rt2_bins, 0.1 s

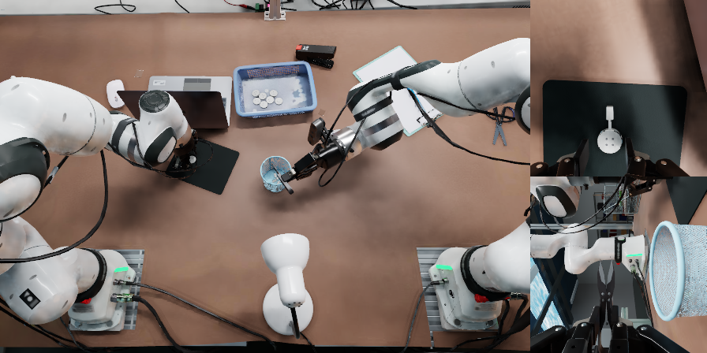R 247 -15 155, -49 87 0, -1 0 -100, 17. L 363 290 25, -1 0 -100, 95 -31 -1, 42. Camera -46 29 1028, 32 2 -95, -1 -100 -2

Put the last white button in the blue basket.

0 128 128 128 128 128 128 208 128 128 128 128 128 128 135
